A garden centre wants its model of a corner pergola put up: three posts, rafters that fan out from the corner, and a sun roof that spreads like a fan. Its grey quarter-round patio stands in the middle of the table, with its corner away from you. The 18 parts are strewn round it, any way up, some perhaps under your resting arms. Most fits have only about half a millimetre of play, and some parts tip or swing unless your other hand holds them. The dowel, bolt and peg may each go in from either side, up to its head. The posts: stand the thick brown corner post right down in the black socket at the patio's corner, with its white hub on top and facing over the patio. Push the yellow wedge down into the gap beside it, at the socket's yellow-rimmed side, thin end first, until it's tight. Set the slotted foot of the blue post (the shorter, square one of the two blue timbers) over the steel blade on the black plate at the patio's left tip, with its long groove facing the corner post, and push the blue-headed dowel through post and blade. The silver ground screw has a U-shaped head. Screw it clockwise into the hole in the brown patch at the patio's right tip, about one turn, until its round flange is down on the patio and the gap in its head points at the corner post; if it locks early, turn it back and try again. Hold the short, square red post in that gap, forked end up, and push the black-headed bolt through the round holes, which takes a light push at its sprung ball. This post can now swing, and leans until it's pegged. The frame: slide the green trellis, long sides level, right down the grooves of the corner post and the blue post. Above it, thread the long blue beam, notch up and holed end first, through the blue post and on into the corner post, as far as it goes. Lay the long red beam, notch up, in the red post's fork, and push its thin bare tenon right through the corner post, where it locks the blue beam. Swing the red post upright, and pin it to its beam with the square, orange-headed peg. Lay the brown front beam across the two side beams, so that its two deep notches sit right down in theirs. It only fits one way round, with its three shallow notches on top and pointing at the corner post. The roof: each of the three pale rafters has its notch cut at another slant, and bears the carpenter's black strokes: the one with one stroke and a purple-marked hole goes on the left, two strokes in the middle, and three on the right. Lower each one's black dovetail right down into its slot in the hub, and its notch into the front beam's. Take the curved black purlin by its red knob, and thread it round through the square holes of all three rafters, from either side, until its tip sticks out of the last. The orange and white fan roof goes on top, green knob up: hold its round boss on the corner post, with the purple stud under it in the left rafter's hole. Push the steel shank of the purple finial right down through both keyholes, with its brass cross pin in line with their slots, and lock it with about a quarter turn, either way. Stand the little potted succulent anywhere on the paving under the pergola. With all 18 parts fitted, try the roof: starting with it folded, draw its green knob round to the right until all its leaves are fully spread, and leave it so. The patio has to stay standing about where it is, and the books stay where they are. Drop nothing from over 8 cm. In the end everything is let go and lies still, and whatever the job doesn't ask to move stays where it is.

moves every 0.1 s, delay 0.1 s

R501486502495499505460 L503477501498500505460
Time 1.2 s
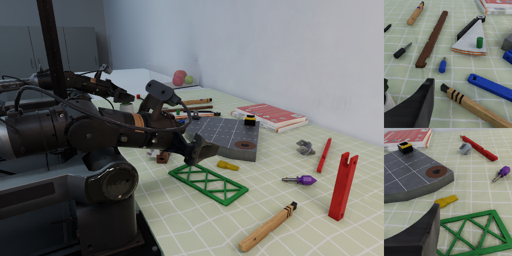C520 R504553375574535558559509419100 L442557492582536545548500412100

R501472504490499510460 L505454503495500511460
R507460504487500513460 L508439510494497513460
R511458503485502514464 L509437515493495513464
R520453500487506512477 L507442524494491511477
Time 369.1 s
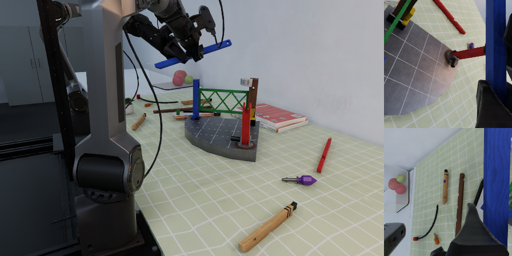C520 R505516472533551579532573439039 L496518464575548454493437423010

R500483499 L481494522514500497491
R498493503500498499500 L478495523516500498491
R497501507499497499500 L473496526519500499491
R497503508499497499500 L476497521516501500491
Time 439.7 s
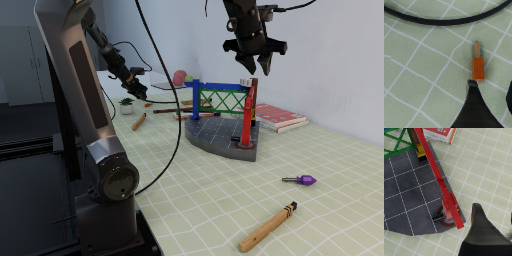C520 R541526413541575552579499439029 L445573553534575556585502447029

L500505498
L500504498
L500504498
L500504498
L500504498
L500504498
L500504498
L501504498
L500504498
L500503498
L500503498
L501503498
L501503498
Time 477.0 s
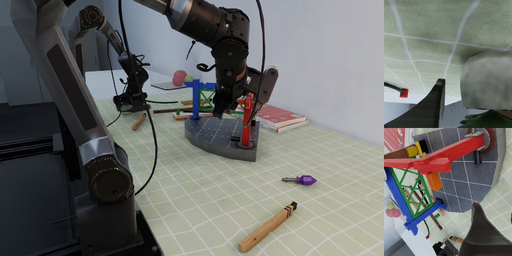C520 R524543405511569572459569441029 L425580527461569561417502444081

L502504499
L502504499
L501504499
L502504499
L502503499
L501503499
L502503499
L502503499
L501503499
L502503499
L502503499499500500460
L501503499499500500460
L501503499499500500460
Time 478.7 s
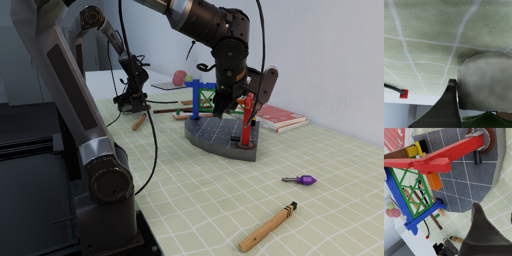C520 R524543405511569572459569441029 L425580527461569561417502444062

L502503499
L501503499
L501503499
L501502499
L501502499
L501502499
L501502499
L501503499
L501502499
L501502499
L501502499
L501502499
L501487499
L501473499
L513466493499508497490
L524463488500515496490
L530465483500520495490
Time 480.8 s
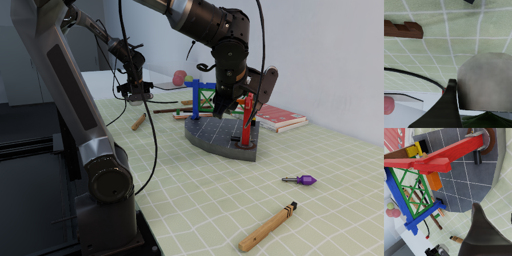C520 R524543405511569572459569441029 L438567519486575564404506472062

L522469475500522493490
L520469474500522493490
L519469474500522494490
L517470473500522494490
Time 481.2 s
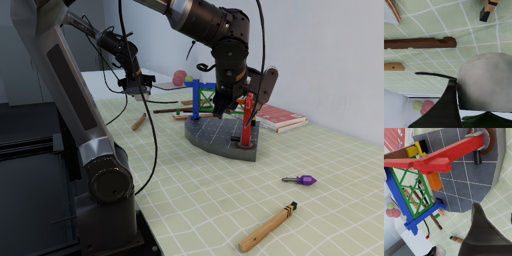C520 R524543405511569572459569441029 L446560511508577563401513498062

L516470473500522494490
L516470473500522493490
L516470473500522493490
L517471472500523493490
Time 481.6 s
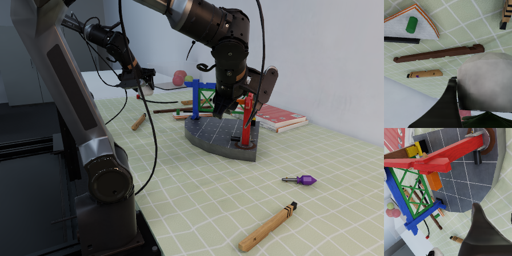C520 R524543405511569572459569441029 L451553502528577557404518523062

L519471471500523493490
L523471471501524494490
L527470470502524493490
L520476480502517494490
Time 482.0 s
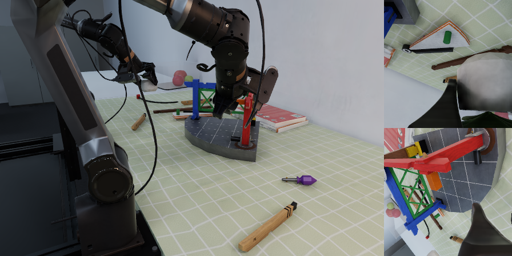C520 R524543405511569572459569441029 L457547494544576548414520547062

L523479481502515494490
L529479480503515495490
L530480480503515495490
L535484481504515496490
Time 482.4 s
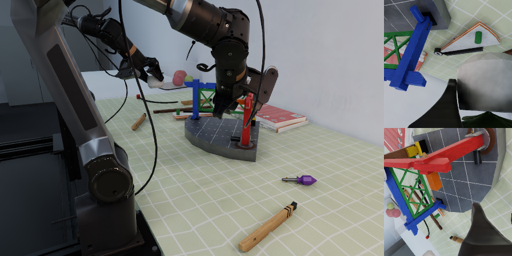C520 R524543405511569572459569441029 L465543488554574541424521561062

L538487481505515497490
L542487481506515497490
L530487487505511496490
L531490488505510496490
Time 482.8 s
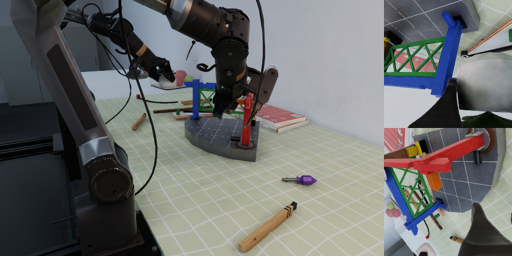C520 R524543405511569572459569441029 L477542482559573535434518573062

L535493488505511497490
L542495486506512497490
L530492490505509497490
L530495491505509497490
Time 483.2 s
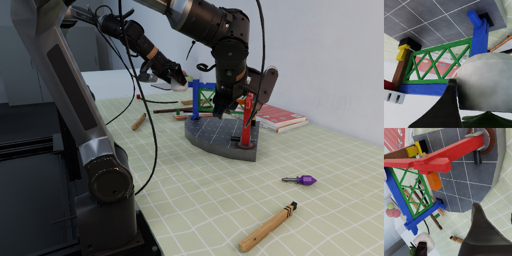C520 R524543405511569572459569441029 L487543478562572532442515580062

L533497490505510497490
L540500487505512497490
L530496491504508497490
L529498492504508497490
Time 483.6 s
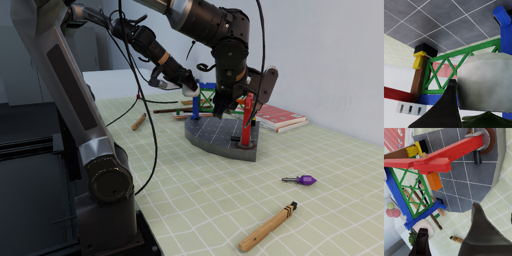C520 R524543405511569572459569441029 L498547474564572528451510587062

L532501492504509497490
L538505489505511497490
L528499492504509497490
L528501492504509497490
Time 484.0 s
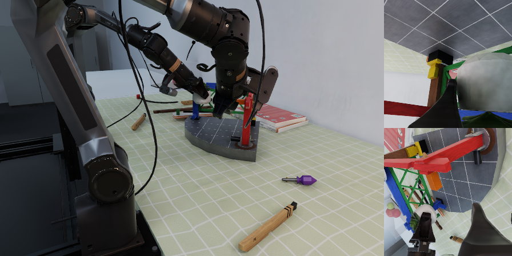C520 R524543405511569572459569441029 L508553471565572524459506591062

L530504492504509497490
L534507491504510497490
L526502493503508497490
L520501495503507497490
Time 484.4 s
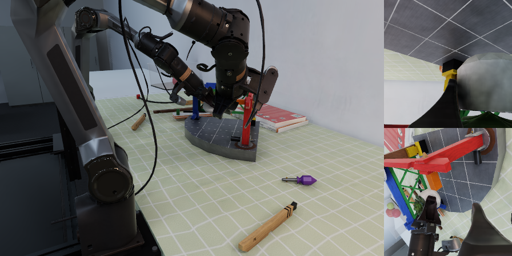C520 R524543405511569572459569441029 L516558468566572521466503594062

L516501497502505497490
L515502497502504496490
L513499498501504496490
L510497499500502496490
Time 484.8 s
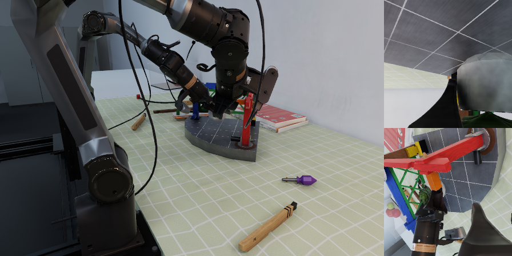C520 R524543405511569572459569441029 L521565467566572519473500596062

L507495500500501496490
L506494501500500496490
L505494501500500496490
L503495501500500496490
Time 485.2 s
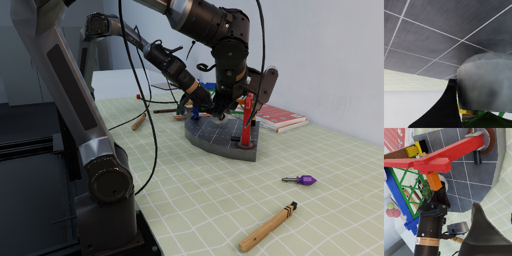C520 R524543405511569572459569441029 L522568466567572518474500597062

L502497501500500496490
L502496501500500497490
L502493501
L502490501
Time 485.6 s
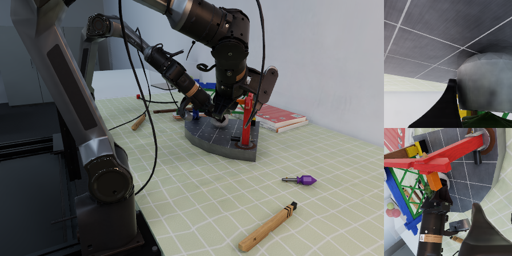C520 R524543405511569572459569441029 L523570466568571518474500597062

L502489501
L502489501
L502489501
L502488501
L502489501
L502489501
L502489501
L502489501
L502489501
L502489501
L502489501
L502489501
L502489501
L502489501
L501490501
L501491500
L501494500
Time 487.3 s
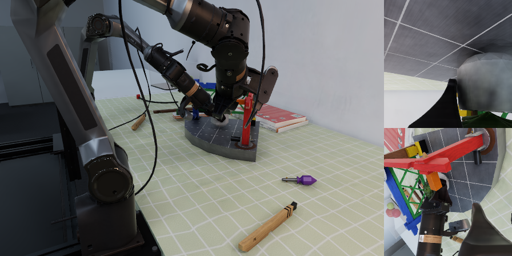C520 R524543405511569572459569441029 L523569466568571518474501597062

L501496500
L501496500
L500496500
L500496500
L501496500
L501496500
L500496500
L500496500
L501496500
L501496500
L500496500
L501496500
L501496500
L500496500
L500496500
L501496500
L501496500
L501496500
L500497500
L500496500
L500497500
L500497500
L500497500
L500497500
L500497500
L500497500
L500498500
L500498500
L500498500
L500498500
L500498500
L500498500
hold
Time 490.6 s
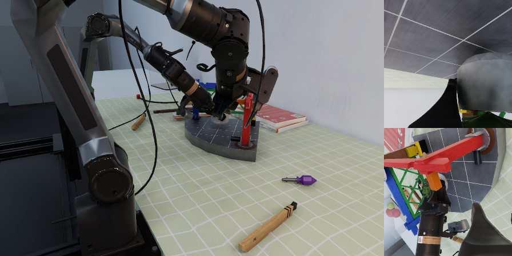C520 R524543405511569572459569441029 L523568466569570518474501597062

hold
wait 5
L501503500500500499490
L501506500
L501508500500501499490
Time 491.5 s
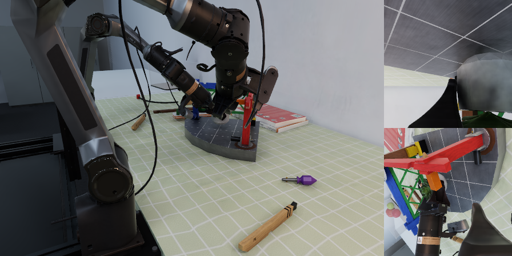C520 R524543405511569572459569441029 L523568467570569518474501596062

L501511500500501499490
L501514500500501499490
L501516501
L500515501
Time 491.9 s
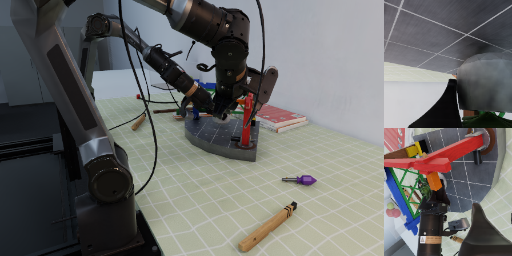C520 R524543405511569572459569441029 L524568466573566517475502597062

L499512501
L498510501
L498510502
L498510502
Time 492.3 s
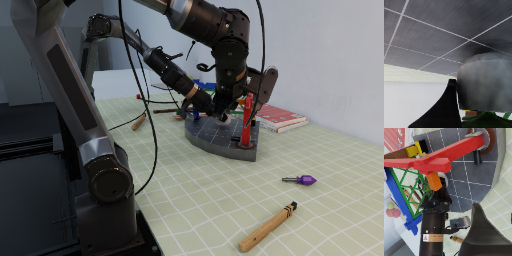C520 R524543405511569572459569441029 L525569466573566516476503597062

L498509502
L498509501
L498509501
L498509501
L498509501
L498509501
L498509501
L499508501
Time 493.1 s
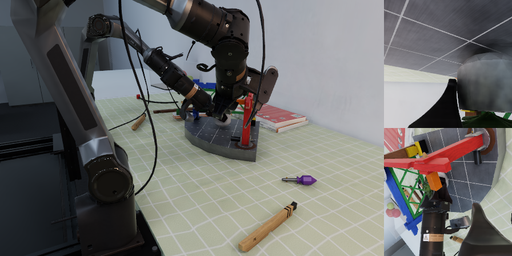C520 R524543405511569572459569441029 L525570466573566516476503597062

L499506501
L499503501
L499502501
hold
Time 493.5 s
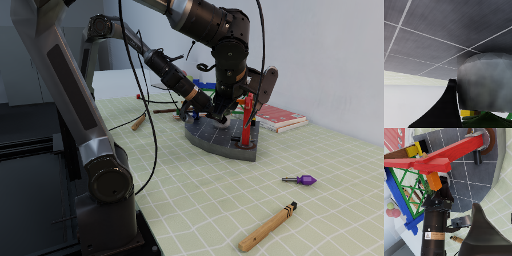C520 R524543405511569572459569441029 L524571466572567516475503597062

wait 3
L501501501500500500517
L501501500500500500517
L501501500500500500514
hold
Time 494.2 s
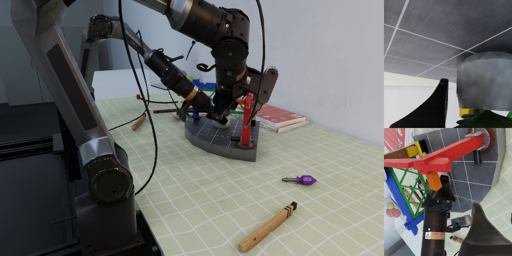C520 R524543405511569572459569441029 L524571466572567517475503597077

L497493497
L492485496
L487477495
L483470495
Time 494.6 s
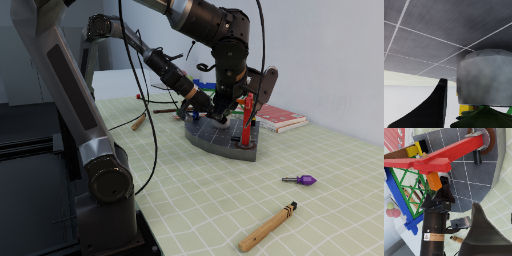C520 R524543405511569572459569441029 L523570466572568516475503597077

L486467498497497498500
L491467502494495496500
L498465506489492493500
L504464509485489491500
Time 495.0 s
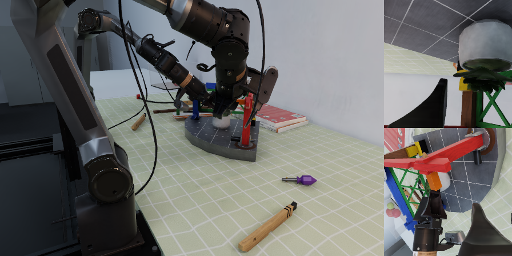C520 R524543405511569572459569441029 L520560465574566515473508596077

L507461511483488490500
L509459512481487488500
L508458512480487488500
L508459512480488488500
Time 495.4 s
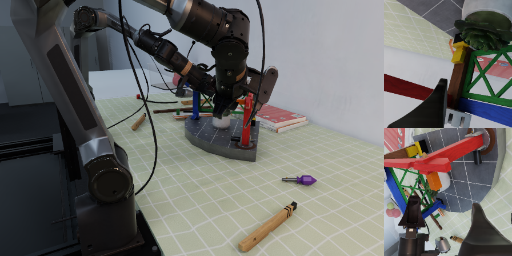C520 R524543405511569572459569441029 L521551469577562515463523590077

L507460514480488488500
L506462516479487488500
L504466519479486489500
L503468521479486489500
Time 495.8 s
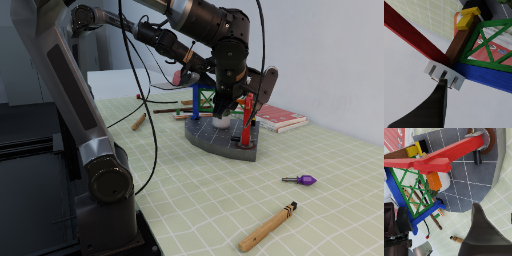C520 R524543405511569572459569441029 L523541474582556515454547575077

L501473523480486490500
L501476525480485491500
L500481527480484492500
L499484528480484493500
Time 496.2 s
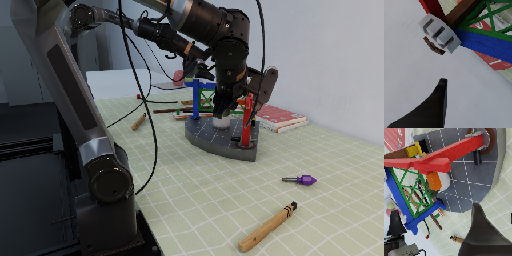C520 R524543405511569572459569441029 L524536482583553519447564556077

L497488530480484494500
L495492531481483495500
L494495532481483496500
L493498533481482496500
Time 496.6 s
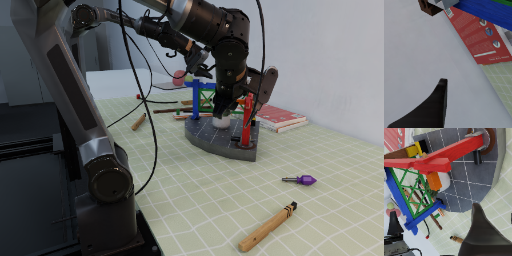C520 R524543405511569572459569441029 L523535492581553524442575532077

L491502533481482497500
L491505532481481498500
L490508531481481498500
L490511531481481498500
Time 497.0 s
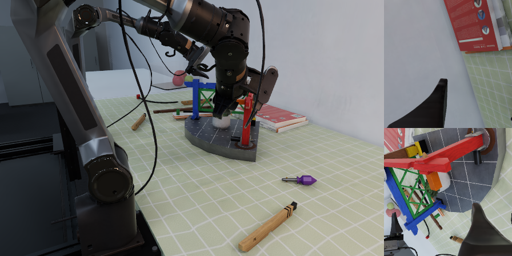C520 R524543405511569572459569441029 L520536502577557529440579505077

L490514530481482499500
L489515530481482499500
L488516528481482499500
L488515527481481498500
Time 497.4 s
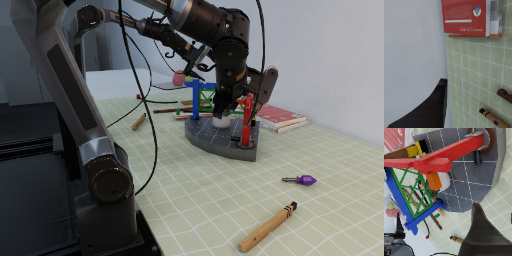C520 R524543405511569572459569441029 L516540512571562533442578478077

L488516525481481498500
L488517524481482498500
L488517523482482498500
L487518522482482498500
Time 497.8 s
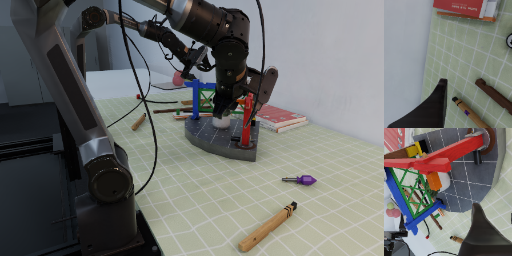C520 R524543405511569572459569441029 L512545520564568535449572453077

L487519520481481497500
L487519519481481497500
L487521517481482497500
L486523515481482498500
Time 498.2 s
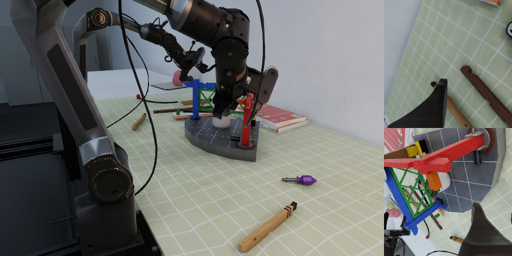C520 R524543405511569572459569441029 L508550527559573534463563431077

L485524514481482498500
L485525512480481498500
L485526511480481498500
L485525510481481498500
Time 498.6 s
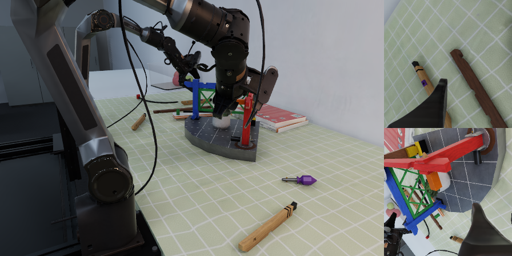C520 R524543405511569572459569441029 L504556532554578532479549415077

L485525509481482498500
L485525509481482498500
L485525507481482498500
L486524506481482497500
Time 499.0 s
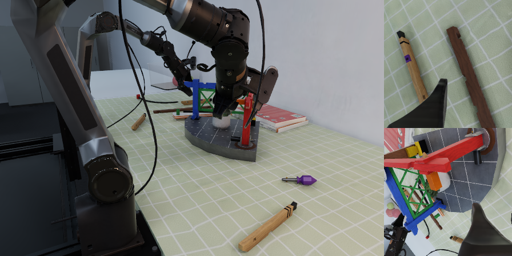C520 R524543405511569572459569441029 L500563536550582527498532405077

L490517502486487498500
L492515502487488498500
L492514501488488498500
L492514502488488498500
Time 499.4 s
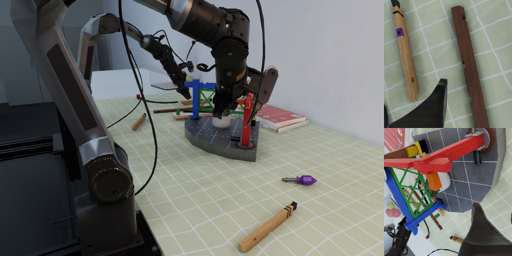C520 R524543405511569572459569441029 L497567538548585523513519403077

L494512500491491499500
L495510499492493499500
L495510499492493499500
L494510499491492499500
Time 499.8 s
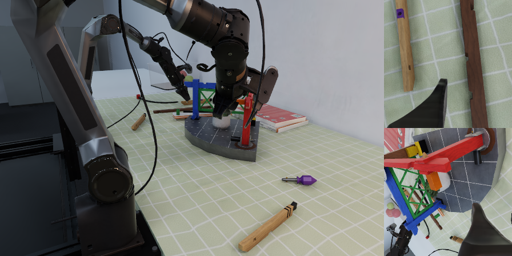C520 R524543405511569572459569441029 L496570540548585521522511403077

L494511500491492499500
L494511499491492499500
L496509499493493499500
L498506497494495500500
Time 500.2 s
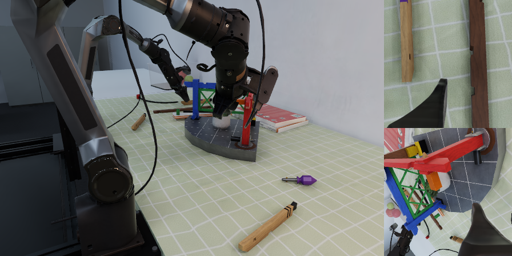C520 R524543405511569572459569441029 L494572541547586519530504405077

L499505497496497500500
L499503497497499500500
L500503497
L500503497
